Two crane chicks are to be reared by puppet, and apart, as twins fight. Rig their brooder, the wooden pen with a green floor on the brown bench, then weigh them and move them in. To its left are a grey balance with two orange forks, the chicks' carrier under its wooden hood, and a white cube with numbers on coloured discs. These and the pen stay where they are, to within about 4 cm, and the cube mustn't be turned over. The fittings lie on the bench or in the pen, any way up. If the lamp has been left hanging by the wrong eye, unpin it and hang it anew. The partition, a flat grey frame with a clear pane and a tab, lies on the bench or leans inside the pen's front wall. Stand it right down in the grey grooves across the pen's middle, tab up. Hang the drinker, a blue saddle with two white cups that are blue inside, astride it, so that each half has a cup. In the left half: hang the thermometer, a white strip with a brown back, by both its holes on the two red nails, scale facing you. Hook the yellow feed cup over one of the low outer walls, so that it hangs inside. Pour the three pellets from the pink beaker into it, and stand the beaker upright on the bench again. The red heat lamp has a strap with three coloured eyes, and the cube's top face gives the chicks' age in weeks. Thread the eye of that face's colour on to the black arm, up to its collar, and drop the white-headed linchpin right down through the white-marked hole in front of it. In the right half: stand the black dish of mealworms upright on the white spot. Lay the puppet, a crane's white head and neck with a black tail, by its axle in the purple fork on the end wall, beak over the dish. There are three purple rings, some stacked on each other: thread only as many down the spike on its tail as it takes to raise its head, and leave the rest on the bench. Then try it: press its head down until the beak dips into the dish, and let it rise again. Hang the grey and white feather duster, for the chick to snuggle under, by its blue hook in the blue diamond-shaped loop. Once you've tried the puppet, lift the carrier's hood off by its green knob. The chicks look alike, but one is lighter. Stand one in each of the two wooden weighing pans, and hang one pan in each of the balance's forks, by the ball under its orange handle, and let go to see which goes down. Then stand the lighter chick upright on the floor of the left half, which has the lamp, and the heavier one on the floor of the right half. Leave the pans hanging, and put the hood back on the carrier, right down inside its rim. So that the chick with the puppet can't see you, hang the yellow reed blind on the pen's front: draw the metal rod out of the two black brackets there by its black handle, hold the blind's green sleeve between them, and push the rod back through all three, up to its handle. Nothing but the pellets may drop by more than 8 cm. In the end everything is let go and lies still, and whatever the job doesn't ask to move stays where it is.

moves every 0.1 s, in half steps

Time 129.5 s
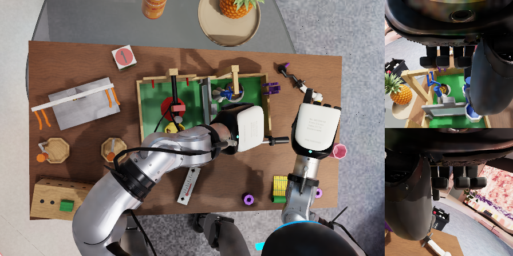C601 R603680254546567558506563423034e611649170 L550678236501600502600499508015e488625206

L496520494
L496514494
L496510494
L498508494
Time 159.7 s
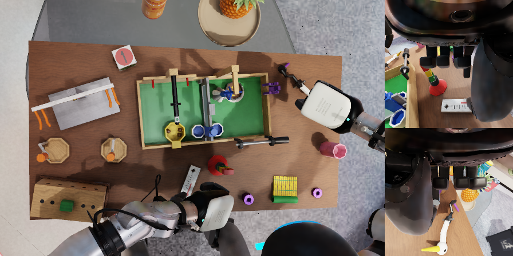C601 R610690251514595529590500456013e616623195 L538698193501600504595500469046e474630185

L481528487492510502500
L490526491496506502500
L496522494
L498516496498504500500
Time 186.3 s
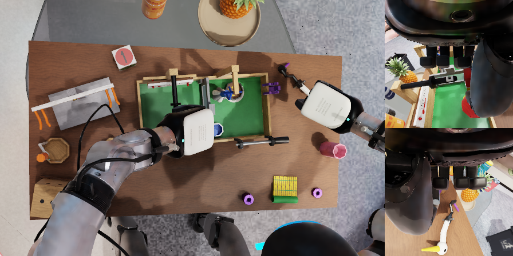C601 R610690251514595529590500456013e616623195 L525679236497600505600502506023e478602203

L509488514504498496490
L504492508
L504496502
hold
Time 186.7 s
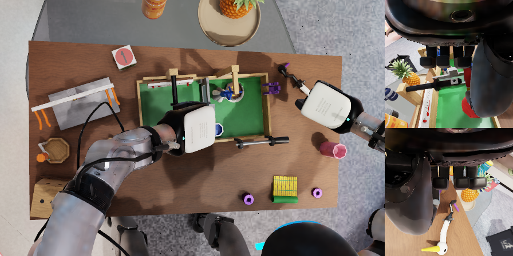C601 R610690251514595529590500456013e616623195 L526678238498600506600501507023e478602203

hold
hold
hold
hold
L498500500502500494490
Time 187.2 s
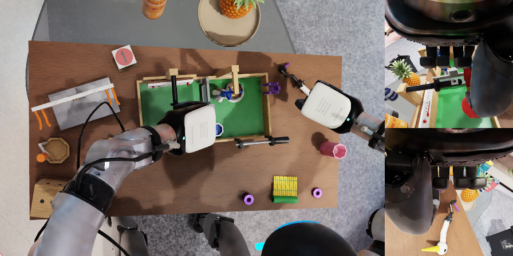C601 R610690251514595529590500456013e616623195 L526678238499600506600500507023e478602203

L496500500501500488490
L494500500503498486490
L488502501503498488490
L490504501504498492490
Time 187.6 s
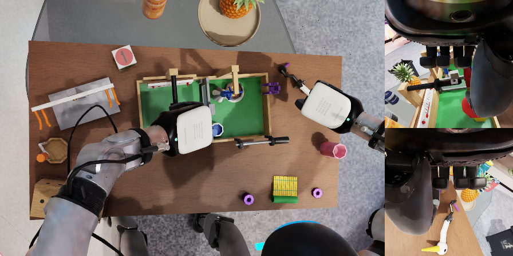C601 R610690251514595529590500456013e616623195 L526678237508599507599492508023e477603202

L494504500
L494504500
L492504498
L492504498
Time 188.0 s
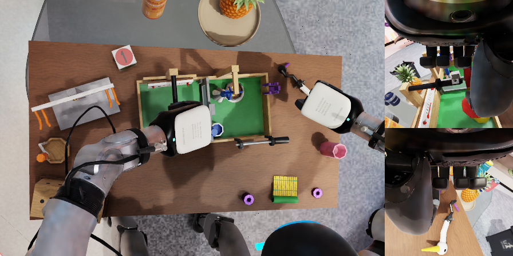C601 R610690251514595529590500456013e616623195 L526678238509599508599490509023e477603201

L492504498
L494504498
L496502498
hold
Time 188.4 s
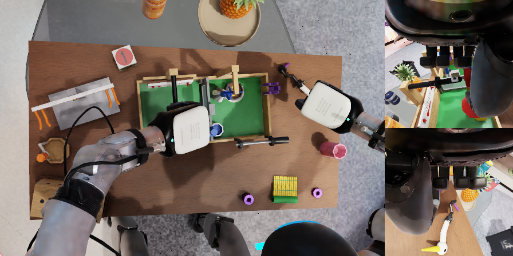C601 R610690251514595529590500456013e616623195 L525678238508599508599491509023e477603201

hold
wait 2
L500500508
L501500514500500496490
L501498518
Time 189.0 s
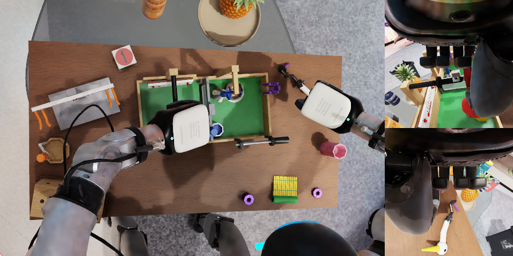C601 R610690251514595529590500456013e616623195 L525678239510599508599490509023e477603202

L499498522
L501498522
L501498526
L499498528
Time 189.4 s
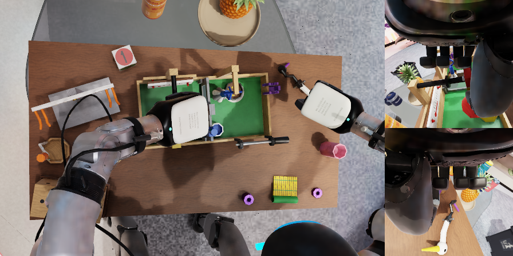C601 R610690251514595529590500456013e616623195 L525678243510599508599489509023e479604204

L499500526
L499500522
L499500520
L501498518
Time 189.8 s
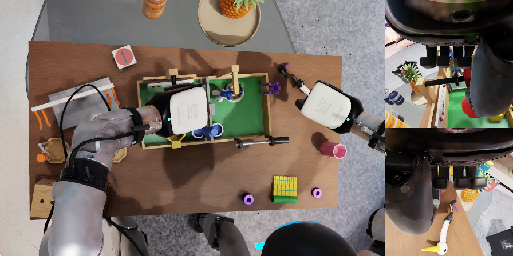C601 R610690251514595529590500456013e616623195 L524678247510599508599489509023e482606207

L501498518
L501498518
L501500512
L500498508
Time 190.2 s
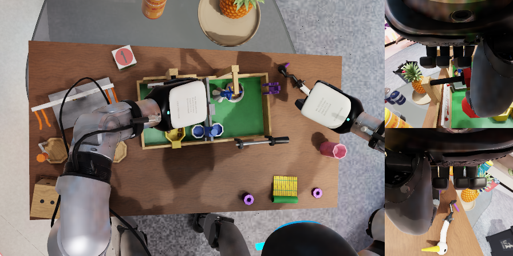C601 R610690251514595529590500456013e616623195 L524678249510599508599489509023e484606208

L502498504
hold
hold
hold
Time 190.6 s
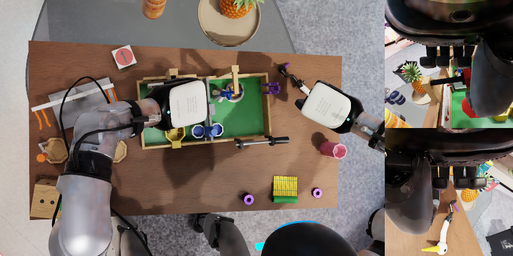C601 R610690251514595529590500456013e616623195 L524678249510599507599489509023e485606209

hold
hold
hold
L502498502500500500532
L502500502500500500532
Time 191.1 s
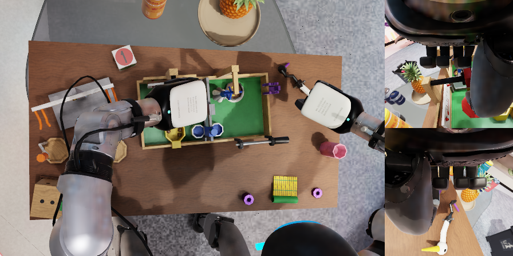C601 R610690251514595529590500456013e616623195 L524678250510599507599490509032e485606209

L502500502500500500517
L500500498500500500506
hold
hold
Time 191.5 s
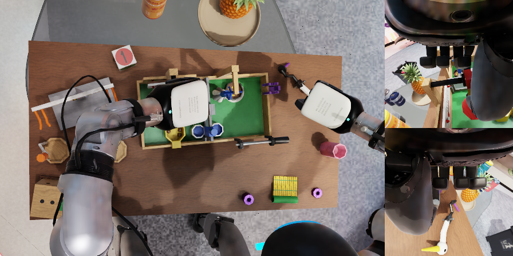C601 R610690251514595529590500456013e616623195 L525678250510599508599489508042e485606209

hold
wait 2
L499488516
L500476532
R474488491498498504493 L494474536
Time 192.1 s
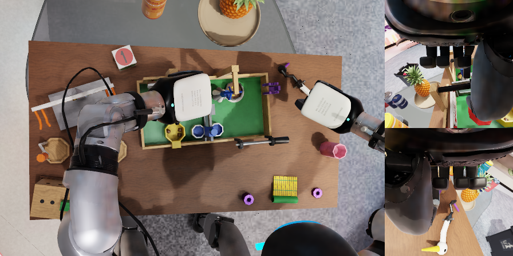C601 R610690251515595528590499456013e616623194 L526675254512599508599488508042e489606211

R449478481495498510493 L485482527
R421464478495498518493 L483486523
R435466489497498516493 L485492517
R433462491501496514493 L476484509500496500500
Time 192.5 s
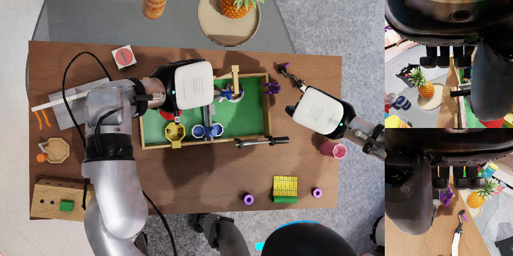C601 R601687247509597524590503456013e618623191 L526672258512599508599487509042e495606215

R433462487501496512493 L472474505502494494500
R417454486501494516493 L478466503503494490500
R436458495503496514493 L488478501504498494500
R436458497503496512493 L486470501505496490500
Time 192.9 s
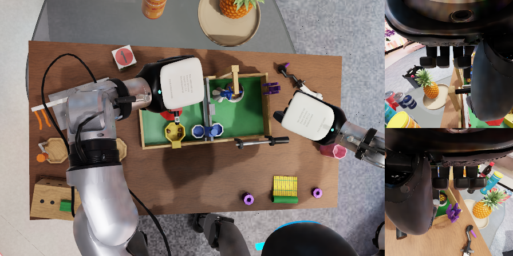C601 R591682244503597523591507459013e619623189 L522667259517598510598482512042e492605213

R433458491502496510493 L490456504507494484500
R419452488505494512493 L484448507507492480500
R440462493504494510493 L494462504505496484500
R438462495504494510493 L488462503507494484500
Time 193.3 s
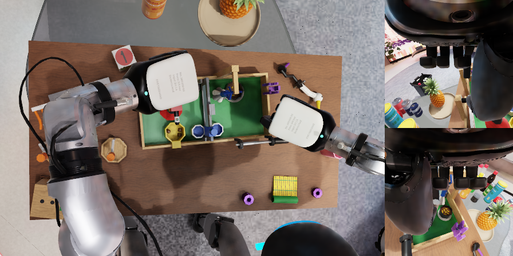C601 R580677242499597524592511462013e620622187 L520659260527595515595471515042e488602211

R434460493504494508493 L478458503507492484500
R417454490504492510493 L480448505511492477500
R438464493504494508493 L492462502507494482500
R438466493502494508493 L484466503507492482500
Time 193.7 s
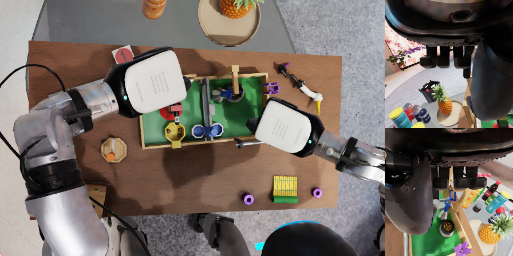C601 R570671240495596526593514466013e619623189 L516652261535591522590461518042e484601208

R431466491502492506493 L486464503507492480500
R419460490504490506493 L480458503509490478500
R441472491502494504493 L484468503507492482500
R441472491502494504493 L484472501507492482500
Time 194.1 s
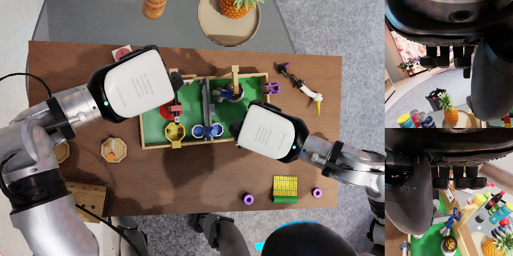C601 R559666239492596528594516471013e617625192 L513646261544585528584450521042e481601205

R434470493502492504493 L482472501509492480500
R420464494504490504493 L476466501513488477500
R444476495502494504493 L484474501509492484500
R446480497502494502493 L484476501509492482500
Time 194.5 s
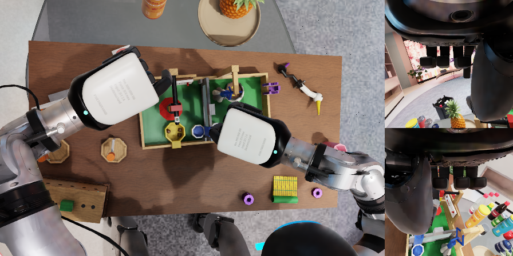C601 R547661239489595529595518475013e612627198 L510642261551578535577440523042e477601202

R436478501502494502493 L482480499509492480500
R420472502504492502493 L472482499511488477500
R448482505 L480482501511490483500
R451492516 L476490497511488481500
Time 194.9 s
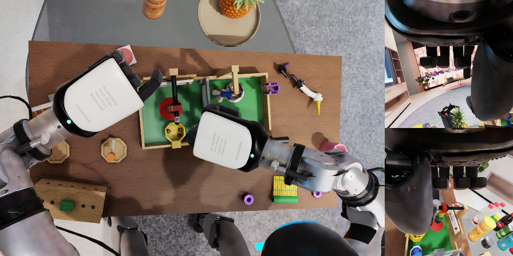C601 R535657238487595529596520480013e604628205 L506640261557571542568431524042e475603199

R439496525 L470496492513484477500
R435496525 L466498492513484477500
R459512526 L459510488513480477500
R475526523500504500493 L451526480513474475500
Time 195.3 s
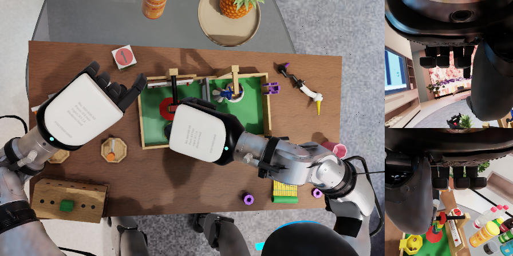C601 R526659241487595528596519479013e596628209 L500643258561560552555421527042e472606195

R483518517 L459526482509478482500e482528469
R489506511 L463524486507478488500
R490496504 L463528486507478490500
R492494502 L459548476501474490500
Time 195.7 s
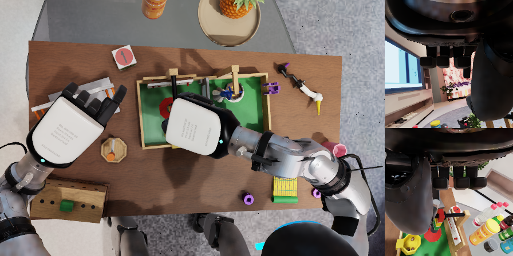C601 R525662243488595528596518478013e595629209 L493651253557555561544417534042e469611189

R492494502 L457546476500472492500
R492492502 L459544478498472496500
R492492502 L461548476494474498500
R494492502 L460556470488472501500
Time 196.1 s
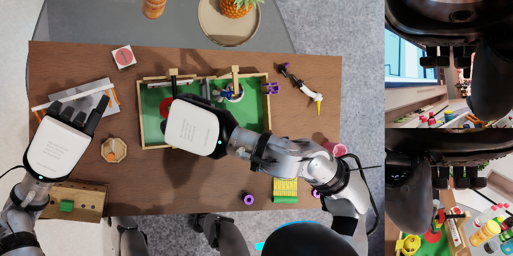C601 R525662242488595528596519478013e595629209 L486659250548555569534416543042e468615184

R496494504 L458560468484470501500e490508460
R496494502 L467550472484476503500e490506462
R498494502 L471534479488478505500
R498496502 L479528485488480505500
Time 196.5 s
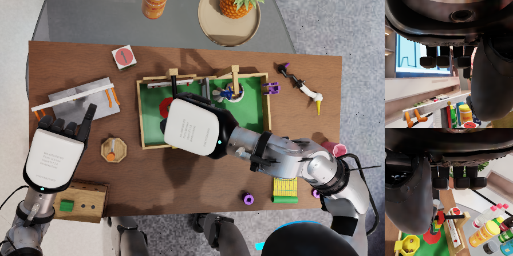C601 R525661243488595529596519479013e595629209 L480667245536561571527421555042e466616178

L475534479484480505500
L479528481488486505500
L481524479488488505500
L483524479488490505500
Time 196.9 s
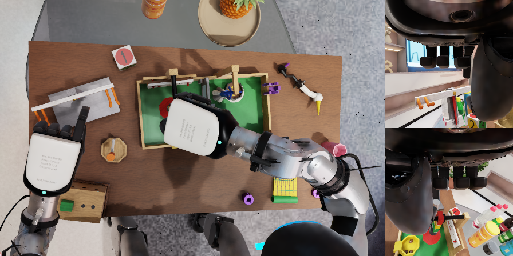C601 R524661243487595529596519479013e595629209 L477670244529565571522424561042e466614177

L487526477486490505500
L487524479488490505500e495496480
L487522479488492505500e495496478
L489516485490494504500
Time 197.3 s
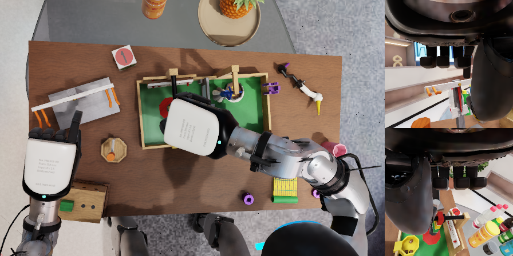C601 R524661243487595529596519479013e595629209 L474673242522569569517428567042e465614174

L497514488492496504500
L497516484492498504500
L495512484494500504500
L497510484494502504500
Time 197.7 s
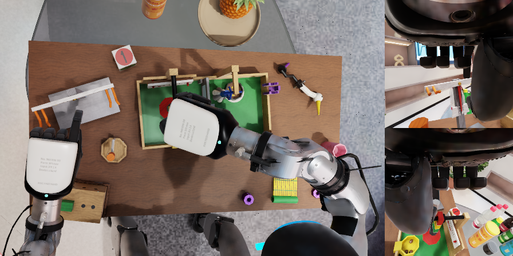C601 R524661243487595529596519479013e595629209 L474674242521570569517428568042e465613174

L497510484494502502500
L497510486494502502500
L499510486
L499508488
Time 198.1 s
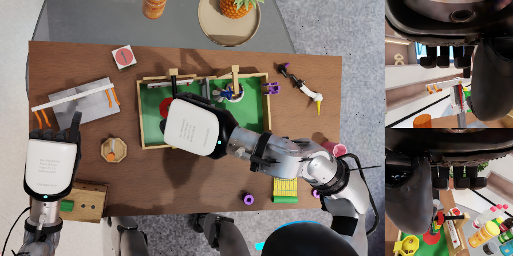C601 R524661243487595529596519479013e595629209 L474674241520571567517430569042e465613174

L502506492
L502504496
L502504496
L502504496
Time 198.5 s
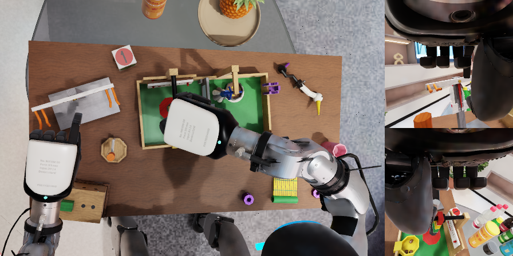C601 R524661243487595529596519479013e595629209 L474675241520571567518430569042e465613174

hold
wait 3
R500500498
R498502498
hold
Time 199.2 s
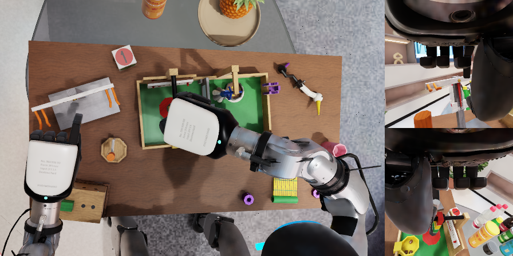C601 R524661243487595529596520478013e595629209 L474675240520572567518430570042e465613174

hold
R500502496
R500502496
R500502496
hold
